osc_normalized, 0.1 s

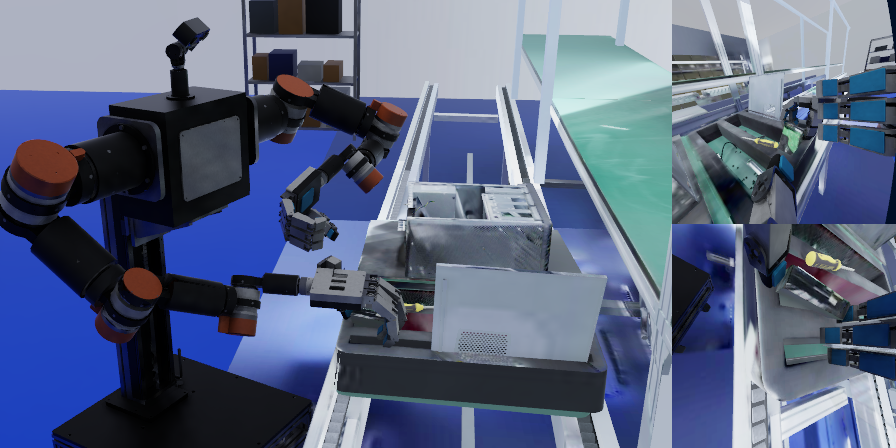R 605 -25 123, -2 26 -97, -98 19 7, 78, tips -99 -47 146, -134 -161 144, -84 -145 139, -68 -178 139. L 431 105 255, 94 -4 -35, 4 -97 23, 54, tips -102 61 138, -108 129 141, -80 144 139, -50 153 133. Base. Head 26 43. Camera 1352 -1412 935, -48 81 -34, 86 51 0

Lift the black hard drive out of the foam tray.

[0.009, -0.005, 0.036, 0.006, 0.005, 0.000, -0.10, 0.000, 0.000, 0.000, 0.000, 0.000, 0.000, 0.000, 0.000, 0.000, 0.000, 0.000, 0.000, 0.000, 0.000, 0.000, 0.000, 0.000, 0.000, 0.26, 0.000, 0.000, 0.000, 0.000, 0.000, 0.000, 0.000, 0.000, 0.000, 0.000, 0.000, 0.000, 0.000, 0.000, 0.000, 0.000, 0.000]
